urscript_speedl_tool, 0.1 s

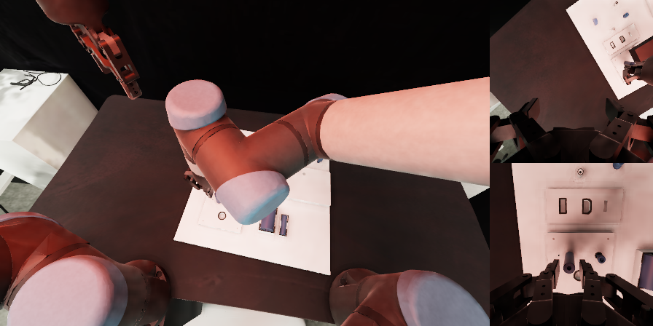R -59 477 202, 0 100 -1, 98 0 -20, 27. L -214 239 314, -1 100 2, 71 2 -70, 85. Camera 548, 2 85 52, 100 -2 0

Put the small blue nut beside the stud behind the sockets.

speedl(in_tool([0.014, 0.008, -0.068, 0.00, 0.00, 0.00]), a=5) # right
rq_move(173) # right
speedl(in_tool([0.000, 0.000, 0.000, 0.00, 0.00, 0.00]), a=5) # left
rq_move(0) # left
